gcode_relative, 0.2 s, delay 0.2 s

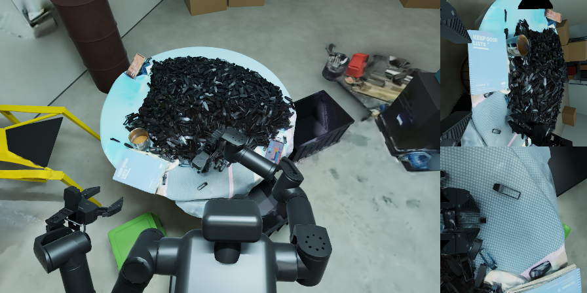R 470 118 33, -6 23 -97, 53 83 17, 28. L 263 447 197, 74 -33 -59, -38 -92 4, 108. Camera -117 29 1174, 53 0 -85, 3 -100 2

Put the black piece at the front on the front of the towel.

T1 G91 G1 X0.6 Y-1.0 Z-2.6 A-0.3 B-0.3 C0.2 S26.2
